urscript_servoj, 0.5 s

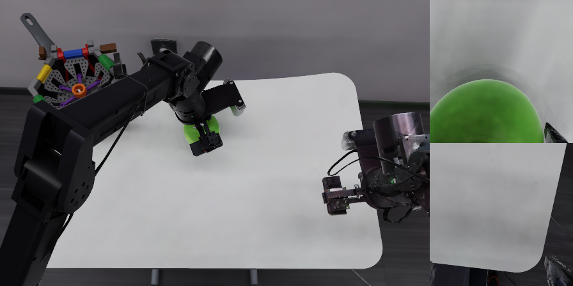R joints 7 71 49 -54 -1 -1, 239 -275 152, 20 4 -98, 12 -99 -2, 87. L joints -34 141 116 -54 5 36, 424 3 44, 7 -19 -98, -94 -35 0, 86. Camera 19 -13 841, 42 -2 -91, 0 -100 2
servoj([0.1220, 1.2360, 0.8477, -0.9420, -0.0144, -0.0104]) # right
rq_move(3) # right
servoj([-0.5855, 2.4526, 2.0293, -0.9350, 0.0821, 0.6253]) # left
rq_move(4) # left

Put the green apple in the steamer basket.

rq_move(0) # right
servoj([-0.5859, 2.4535, 2.0275, -0.9299, 0.0821, 0.6253]) # left
rq_move(119) # left
